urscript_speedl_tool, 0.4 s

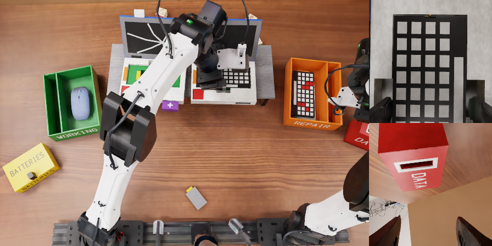R 491 740 257, 65 74 -17, 41 -16 90, 50. L 90 782 390, 45 89 -1, -3 0 -100, 71. Camera 902, -2 95 31, 100 2 0

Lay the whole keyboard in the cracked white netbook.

speedl(in_tool([0.000, 0.000, 0.000, 0.00, 0.00, 0.00]), a=5) # right
rq_move(120) # right
speedl(in_tool([0.000, -0.002, 0.000, 0.01, 0.00, 0.00]), a=5) # left
rq_move(193) # left
